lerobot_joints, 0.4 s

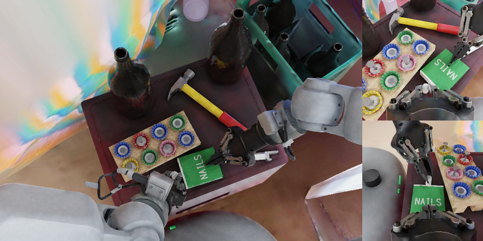R joints 52 11 -115 118 41 -1 -40, 286 -146 372, -1 72 -70, 100 3 2, 0. L joints -39 -71 95 -132 -128 1 -56, 291 -68 372, 36 -36 -86, -71 -70 0, 14. Camera 136 -25 1389, 25 -10 -96, -36 -93 0
{"right_j1.pos": 51.8, "right_j2.pos": 10.6, "right_j3.pos": -114.7, "right_j4.pos": 118.3, "right_j5.pos": 41.0, "right_j6.pos": -0.6, "right_j7.pos": -39.8, "right_grip.pos": 0, "left_j1.pos": -38.7, "left_j2.pos": -70.6, "left_j3.pos": 95.1, "left_j4.pos": -132.3, "left_j5.pos": -127.6, "left_j6.pos": 0.6, "left_j7.pos": -56.1, "left_grip.pos": 14}

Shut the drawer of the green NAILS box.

{"right_j1.pos": 51.7, "right_j2.pos": 10.7, "right_j3.pos": -114.9, "right_j4.pos": 118.3, "right_j5.pos": 41.0, "right_j6.pos": -1.5, "right_j7.pos": -39.8, "right_grip.pos": 37, "left_j1.pos": -38.4, "left_j2.pos": -70.9, "left_j3.pos": 94.7, "left_j4.pos": -132.0, "left_j5.pos": -127.8, "left_j6.pos": 0.7, "left_j7.pos": -56.3, "left_grip.pos": 28}
